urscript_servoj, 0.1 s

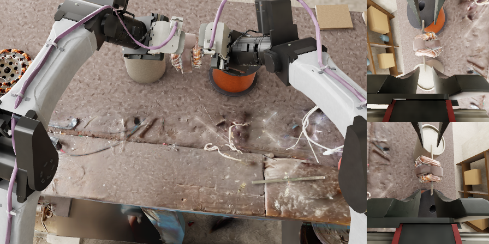R joints 18 122 96 -18 -39 -61, 508 -62 118, 35 77 -53, 89 -11 43, 37. L joints -19 133 127 -51 33 80, 524 65 138, 26 -67 -70, -88 14 -46, 36. Camera -4 5 845, 43 0 -90, 0 -100 0
servoj([0.3108, 2.1278, 1.6827, -0.3084, -0.6774, -1.0674]) # right
rq_move(148) # right
servoj([-0.3244, 2.3234, 2.2166, -0.8828, 0.5809, 1.3941]) # left
rq_move(149) # left

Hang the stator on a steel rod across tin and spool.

servoj([0.2756, 2.0403, 1.6840, -0.3840, -0.6577, -1.0963]) # right
rq_move(119) # right
servoj([-0.2821, 2.2860, 2.2574, -0.9506, 0.5767, 1.4213]) # left
rq_move(120) # left
